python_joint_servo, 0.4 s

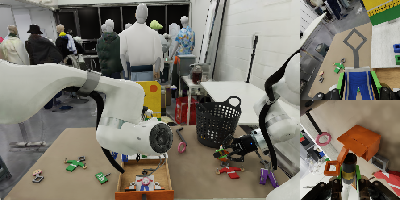R joints -5 1 -12 -144 65 109 -20, 441 -333 59, 14 86 -49, -59 -33 -74, 27. L joints -43 -20 -28 -140 54 103 -90, 317 103 226, 78 44 -45, 24 -87 -43, 49. Camera -309 -14 611, 94 1 -34, 1 -100 -2
right.servo_j([-0.089, 0.021, -0.210, -2.510, 1.137, 1.909, -0.353])
right.gripper.move(0.027)
left.servo_j([-0.747, -0.343, -0.488, -2.449, 0.947, 1.799, -1.566])
left.gripper.move(0.049)

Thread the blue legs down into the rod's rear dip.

right.gripper.move(0.000)
left.servo_j([-0.706, -0.348, -0.643, -2.533, 1.363, 1.771, -2.003])
left.gripper.move(0.009)
